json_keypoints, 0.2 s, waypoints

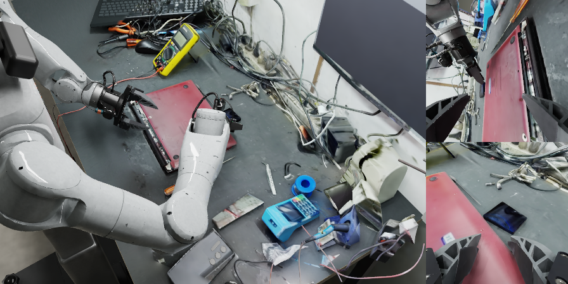R 531 73 35, 48 55 -68, 75 -66 0, 43. L 330 175 75, 71 -59 -38, -46 1 -89, 75. Camera 84 -673 1001, 31 55 -77, 87 -49 0
{"right": {"points": [472.9, 6.7, 116.4, 507.3, 94.0, 35.2, 554.7, 52.2, 35.0]}, "left": {"points": [245.4, 246.6, 120.2, 308.4, 175.9, 32.5, 352.5, 174.7, 116.7]}}

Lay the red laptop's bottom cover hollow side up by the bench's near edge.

{"right": {"points": [473.1, 5.9, 116.4, 507.4, 93.3, 35.2, 555.1, 51.2, 34.9]}, "left": {"points": [244.2, 247.0, 119.2, 305.6, 177.0, 29.7, 351.5, 175.3, 113.7]}}
